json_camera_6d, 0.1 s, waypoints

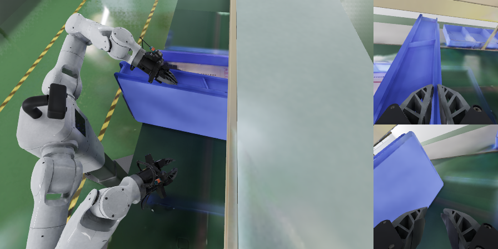R -51 149 699, 62 -23 75, 35 94 0, 27. L -51 -176 812, 80 50 33, -23 76 -61, 5. Camera 1038, 0 -51 -86
{"right": {"position": [-0.051, 0.149, 0.699], "rotation": [0.700, -0.262, -0.665, 0.348, 0.938, -0.004], "gripper": 0.027}, "left": {"position": [-0.051, -0.176, 0.812], "rotation": [0.552, -0.414, -0.723, -0.227, 0.760, -0.609], "gripper": 0.005}}

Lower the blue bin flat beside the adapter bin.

{"right": {"position": [-0.053, 0.143, 0.700], "rotation": [0.702, -0.260, -0.662, 0.345, 0.939, -0.002], "gripper": 0.026}, "left": {"position": [-0.053, -0.167, 0.811], "rotation": [0.552, -0.404, -0.729, -0.229, 0.767, -0.599], "gripper": 0.000}}
